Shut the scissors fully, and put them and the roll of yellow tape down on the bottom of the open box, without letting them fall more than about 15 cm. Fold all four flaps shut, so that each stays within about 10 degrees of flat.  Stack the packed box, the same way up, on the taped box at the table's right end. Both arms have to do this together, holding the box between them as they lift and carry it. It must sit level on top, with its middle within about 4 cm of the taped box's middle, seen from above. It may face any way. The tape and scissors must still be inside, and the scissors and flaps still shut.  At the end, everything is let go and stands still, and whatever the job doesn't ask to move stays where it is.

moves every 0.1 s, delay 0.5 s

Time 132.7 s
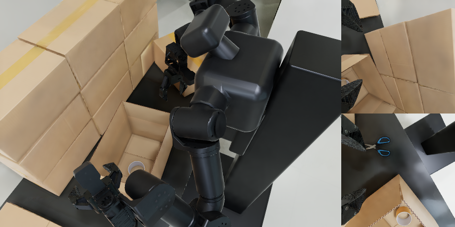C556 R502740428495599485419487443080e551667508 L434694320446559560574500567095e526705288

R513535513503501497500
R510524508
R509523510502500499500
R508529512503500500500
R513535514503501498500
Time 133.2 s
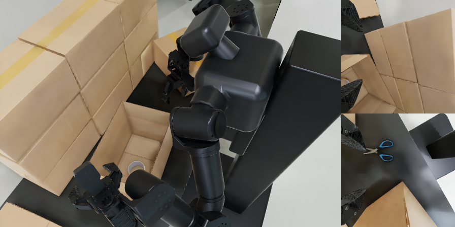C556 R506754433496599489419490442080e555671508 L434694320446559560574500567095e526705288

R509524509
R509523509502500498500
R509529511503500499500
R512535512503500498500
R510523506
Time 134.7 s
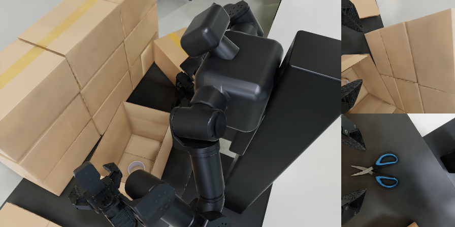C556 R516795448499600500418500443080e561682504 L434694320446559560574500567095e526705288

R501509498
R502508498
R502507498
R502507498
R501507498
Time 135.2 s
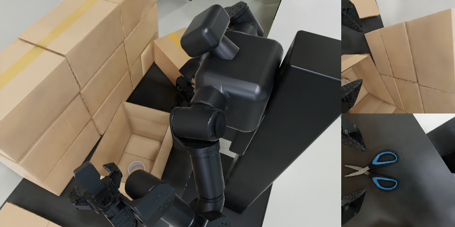C556 R516802448499600500418500443080e559685502 L434694320446559560574500567095e526705288

R501506498
R501504498
R502502498
R502501498
R501501498
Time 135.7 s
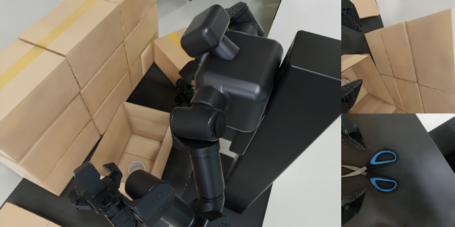C556 R516805448499600500418500443080e559687501 L434694320446559560574500567095e526705288

R501501498
R501501498
hold
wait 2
R500502500
R500505499
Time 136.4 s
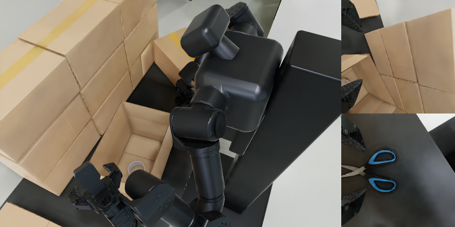C556 R516806448499600500418500443080e558687500 L434694320446559560574500567095e526705288

R500505499
R501505499501500499500
R501505499
R500505499
R500505500
R500506500
R501505499
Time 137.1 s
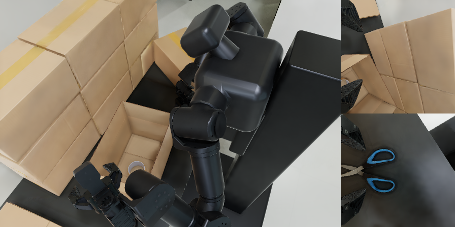C556 R516808447500600500418500442080e558688500 L434694320446559560574500567095e526705288

R501505499
R500505500
R500505500
R501504500
R501504499
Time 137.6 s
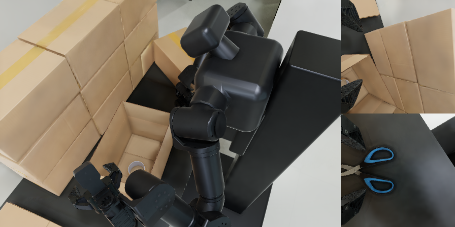C556 R516811447500600501418501442080e557690498 L434694320446559560574500567095e526705288

R501504500
R500504500
R500500500
R500500500
hold
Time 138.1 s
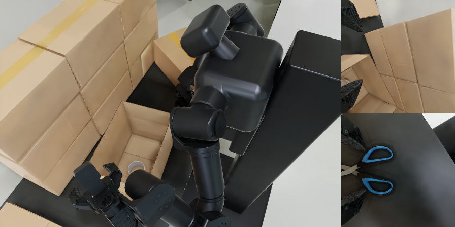C556 R516813447500600501418501442080e556691497 L434694320446559560574500567095e526705288

hold
R500498501
R500496501
R500493500500500500481
R499491502500500501481
R498491503500500501466
R499492503501500500474
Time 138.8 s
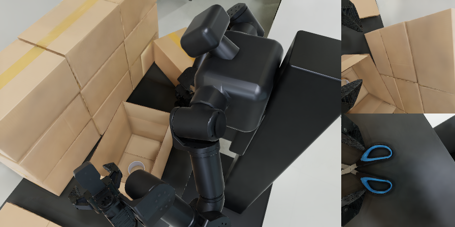C556 R516813447500600501418501442082e556691497 L434694320446559560574500567095e526705288

R499493503501500500462
R498494502500501501472
R499496503500501500461
R499498503500500500472
R498499503501500500484
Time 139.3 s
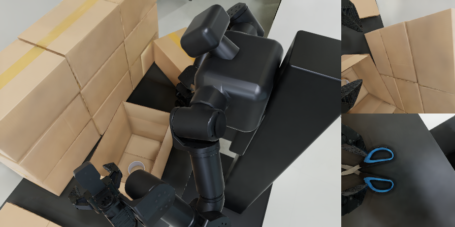C556 R517810446500600500419501442055e556690498 L434694320446559560574500567095e526705288

R499500503501500500486
R498500502500500501486
R498499501500500501486
R499485502
R500472501
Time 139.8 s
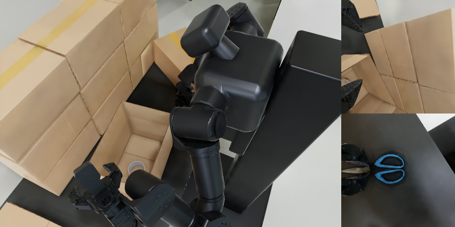C556 R517809446500600500419501442015e557689499 L434694320446559560574500567095e526705288

R498458501
R497449501
R495445502
R495446502
R495468502
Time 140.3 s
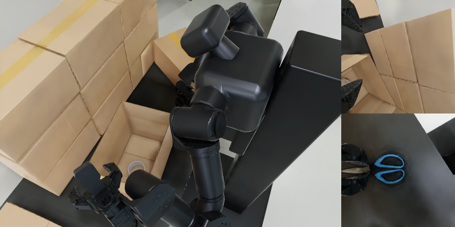C556 R517805446501600501419501442015e558687500 L434694320446559560574500567095e526705288

R496489501e506498501
Re505502499
hold
hold
hold
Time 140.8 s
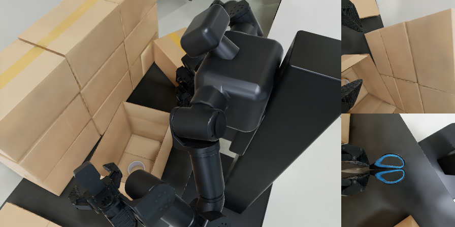C556 R517781446501600501419501441015e563678506 L434694320446559560574500567095e526705288

hold
hold
hold
R494489494499498500490
R489478489499496501490
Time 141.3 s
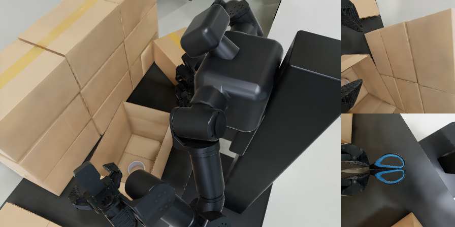C556 R516780447500600501419500442015e563677507 L434694320446559560574500567095e526705288

R480464483499493502490
R476455478498491502490
R471450476497491504490
R471449476497491504490
R471449475497490503490
R470448475498490504490
R470448476498490504490
R472448475497490504490
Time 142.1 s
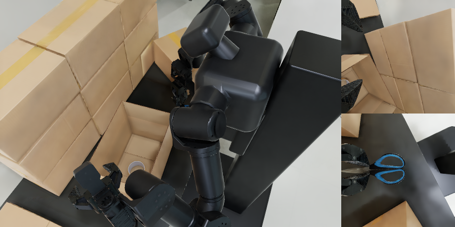C556 R510765440500600499425499434015e558675507 L434694320446559560574500567095e526705288

R468450475498490504490
R467452473498490504490
R463459467498491504490
R461465464498491503490
R465477466498492502490e460480476
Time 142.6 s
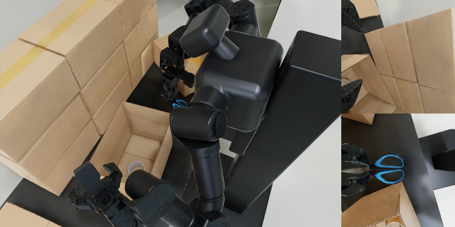C556 R498740428498600494437494423015e543669505 L434694320446559560574500567095e526705288

R469487471498494502490e468479478
R472492475500495502490
R482494482500497501490
R483497480499496501490
R477499476499496501490e480490479
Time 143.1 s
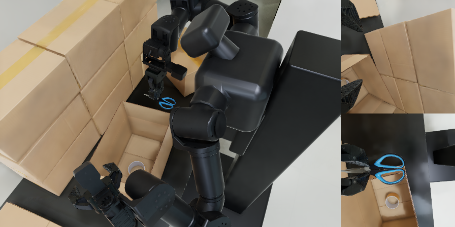C556 R482720412495599489451488414015e524663497 L434694320446559560574500567095e526705288

R473499472499496501490e477488474
R481499482500496501490
R486511485
R485523484500498500490
R486530482499496500490
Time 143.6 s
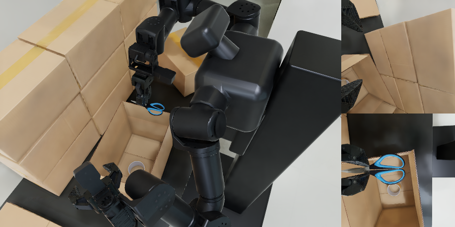C556 R470717401494599487458485410015e513658487 L434694320446559560574500567095e526705288

R492519488
R498523495
R499531497
R502539499
R502527499
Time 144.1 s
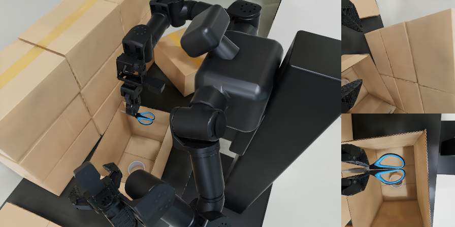C556 R460722392493599485464484408015e506657478 L434694320446559560574500567095e526705288

R502527499
R501533498
R503539499
R503527498
R503527499e504519493
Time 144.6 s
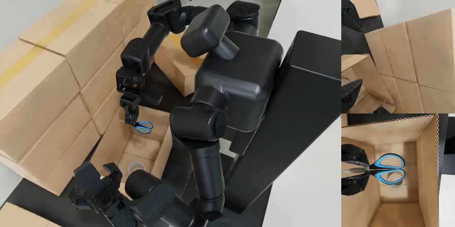C556 R458736390493599485465483408015e505663475 L434694320446559560574500567095e526705288

R501532498e505522492
R503539497
R503527497
R503527499
R501532498
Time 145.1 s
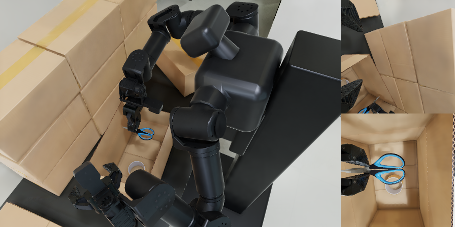C556 R458750390493599485465483408015e506669473 L434694320446559560574500567095e526705288

R503539499
R503525498e505518490
R503524498e506518490
R501529496
R502531498
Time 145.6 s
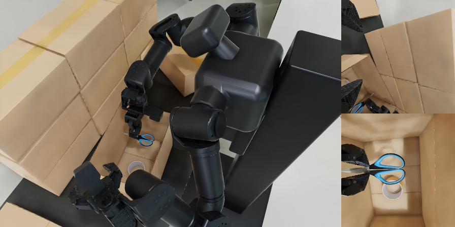C556 R458765390493598484465483408015e508677470 L434694320446559560574500567095e526705288

R503528498
R502516498500500499524
R502505498501500499524e503507496
R500500498500500500520e502505498
R501500497499500500508
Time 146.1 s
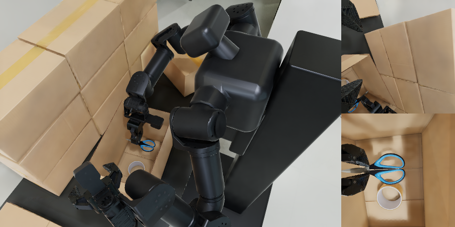C556 R458780390493599484465483408015e510684465 L434694320446559560574500567095e526705288

hold
hold
hold
hold
R500487500
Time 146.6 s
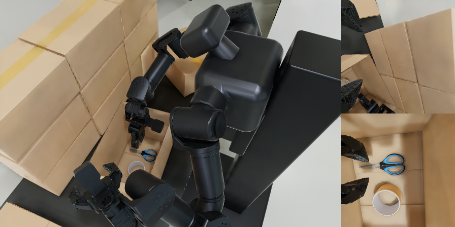C556 R459786390494599485465484408037e511687462 L434694320446559560574500567095e526705288

R500474500
R497459500
R496450501
R496445502
R497444503e501490515
R499444505e502490515
R502444505
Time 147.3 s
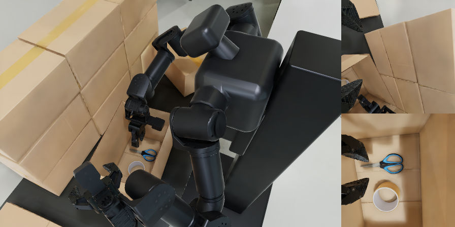C556 R460779389495599485465484408037e510685465 L434694320446559560574500567095e526705288

R503444508
R503444509
R503449508
R502454508
R500473505
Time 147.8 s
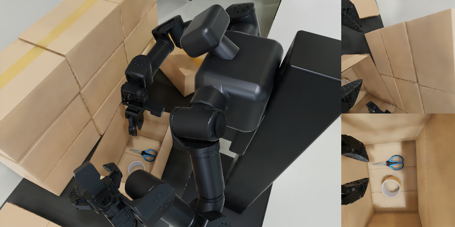C556 R461752390495599485465484408037e510678472 L434694320446559560574500567095e526705288

R498491502e498489504
Re498493502
R498499502
hold
hold
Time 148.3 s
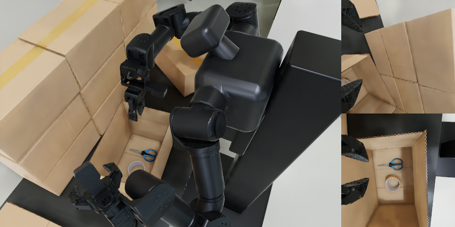C556 R463728394494599485465484408037e510670478 L434694320446559560574500567095e526705288

hold
R501500506 L501506499499503499490
R503500510499500500500 L502512498498507498490
R503500509 L503512499499506498491
R503499508498499501490e506491512 L503512498499505498478e513490491
R504499509497499501490e507490514 L503514499499507498482e514486487
R503500515499499501492 L503516493497507497486
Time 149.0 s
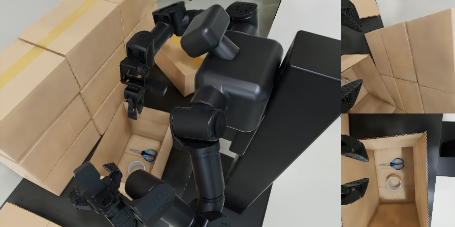C556 R463727394494599485465483408037e510668479 L434694319446559560575500566094e527705288

R503500513 L503515495498507497494
R504500511499500500492 L504515498498508497480
R504500511498499501492 L504515498498508497481e508483486
R504500512497499501494 L503515498498508498486e509479483
R504500512 L504517494497508497494
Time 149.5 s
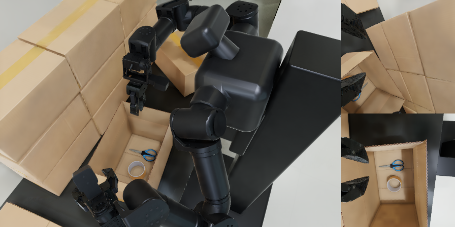C556 R464726399493598482466480408030e513666485 L435700319455562565582500557071e531701285

R502500508 L503512496498505497500
R503500507498499501492 L502511498499505498481
R504499509498499501493 L503513498498507498481e501484488
R504500512498500500494 L503516497498508497486e501480485
R504500511 L505517496497508497495
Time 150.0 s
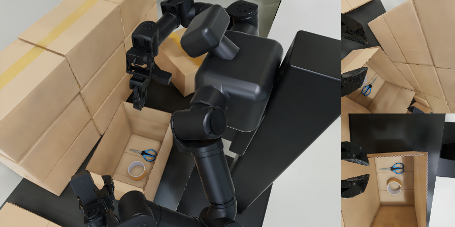C556 R466727405492598479467478408021e518665491 L436707318467566568590500544050e533695280

R503500508 L503512497498505498500
R503499507498499501494 L502511498498505498481
R504499508497498501495 L503513498498507498481e495484489
R504500512 L503515497498508497485e494480487
R503500512498500501500 L504517495497508497494
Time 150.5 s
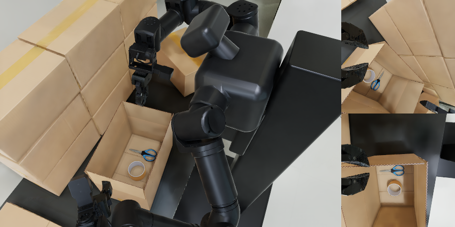C556 R468727410492597477468475408014e523665495 L438713317478569569595498532032e533689275

R502500507 L503512497498505498500
R502505506499500500493 L503511500499504498487
R503509505499499500493 L503512503499505498487e496489494
R503512507 L504515504499505498493e496487493
R503512507499500500500 L505516503498505498500
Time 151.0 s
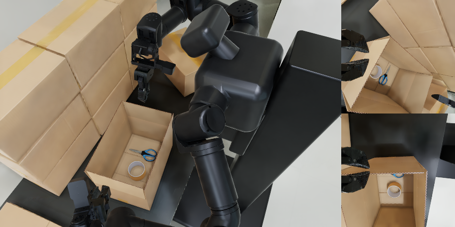C556 R469726415491596474470473409007e527665498 L439719316488572569598496520014e531683271

R503512506 L505515503499504498500
R501513502 L503512505
R500514496 L503511507
R499514492 L503510509e502496498
R499514491 L504510510e502496498
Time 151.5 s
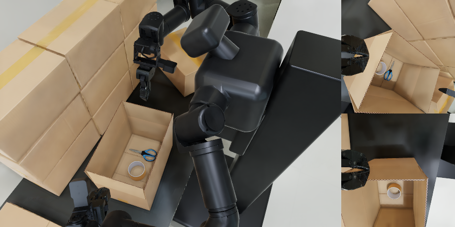C556 R470729418490596472471471409000e531665501 L441725317496573568599494512000e528679269

R499514491 L505510510
R500514491 L504510510
R500511492 L504508507
R499508491 L504508508
R498506489 L503509510
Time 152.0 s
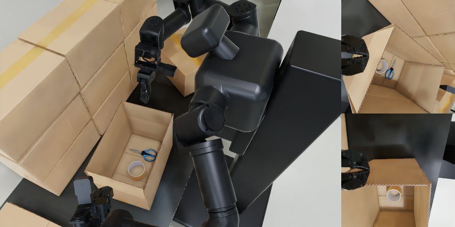C556 R470736418490596472471470409000e532668500 L442731320498574567599493510000e528679268

R498506488 L504510511
R498506488 L504510511
R498506488 L504510511
R498506487 L505510511
R498506487 L505510511
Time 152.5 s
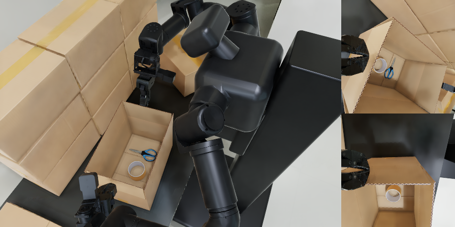C556 R469741415490596472470470409000e530671498 L443735324499574567599493509000e528679269

R499505489 L504508509
R498506489 L503508509
R498508488 L503509510
R498509487e496511490 L504510511
R498509486e496511490 L504510511
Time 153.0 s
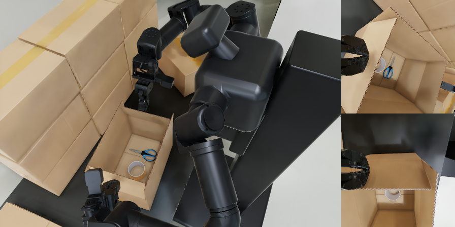C556 R467743410490596472470471409000e526673494 L445740329499574567599493509000e529680269

R498509485 L504510511
R497509486 L504510511
R498509486 L504510512
R499507489 L504508509
R499507489 L504508509
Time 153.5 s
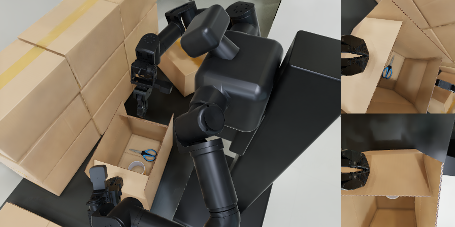C556 R466747405490596472470471409000e524676491 L447745334499574567599493509000e529681270

R497509488 L503509510
R498510486 L504510511
R498510486 L504510511
R498510486 L504510511
R498510487 L504510511
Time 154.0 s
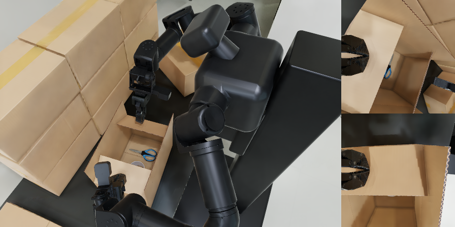C556 R464750400490596472470470409000e521679486 L448750339499574567599493509000e529683270

R499507491 L503506508
R499507491 L502506508
R498508489 L502509509
R499510486 L504510511e500508505
R499507490 L503507507e501507504
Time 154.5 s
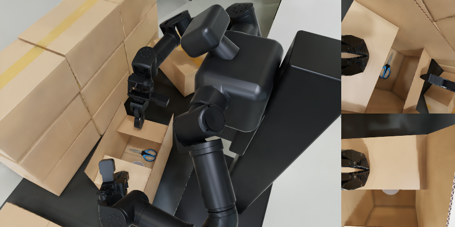C556 R462755395490596472470470409000e518681482 L450755344499574567599493509000e528684271

R497494497499499501500 L505493501501497502500
R493483502499499502500 L509482496501494503500
R488471505500500504500 L515472492502490504500
R485465508500500505500 L517466490503487505500
R483460509500500505500 L520462488503486505500
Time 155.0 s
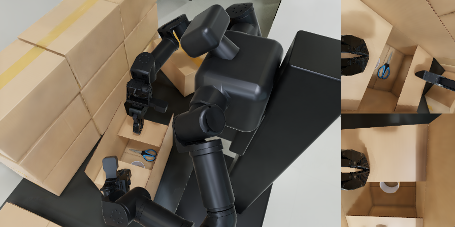C556 R461759390490596472470470409000e516682478 L451759348499574567599493509000e530686273

R482459511500500505500 L521460487503485506500
R482458509500500506500 L521460487503485506500
R482458510501500506500 L522460487503485506500
R484462509500500505500 L519464488502486505500
R485466508500500505500 L517469488502488504500e541455528
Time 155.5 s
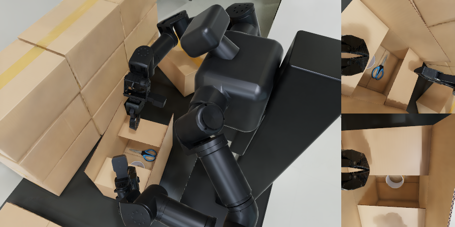C556 R457748392486595471472469409000e515678480 L457747345483571569597499524000e548683277

R491481505 L510482493501493503500e521465511
R497492501 L507499495
hold
hold
hold
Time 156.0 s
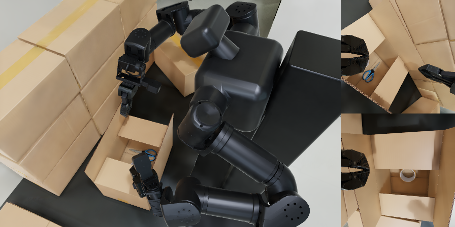C556 R449728397478593472475467409000e514670483 L466726340459563566587506549000e577672293

hold
R496500502 L506500498
R491500503 L512500497
R487500503 L515502494e504463495
R488499501 L516503493e502461495
R492499500 L513504495
R492500500 L512504496
